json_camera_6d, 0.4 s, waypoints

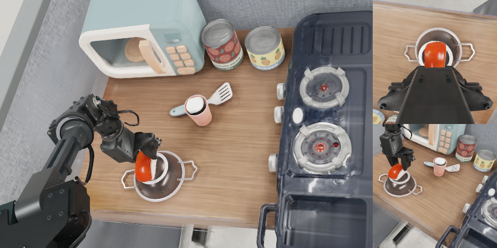R -73 50 831, 44 44 79, -90 18 40, 28. Camera 762, -31 -45 -83
{"arm": {"position": [-0.073, 0.050, 0.831], "rotation": [-0.037, 0.882, -0.469, -0.897, 0.177, 0.404], "gripper": 0.028}}

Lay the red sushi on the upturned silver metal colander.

{"arm": {"position": [-0.070, 0.051, 0.831], "rotation": [-0.046, 0.883, -0.467, -0.897, 0.169, 0.408], "gripper": 0.017}}
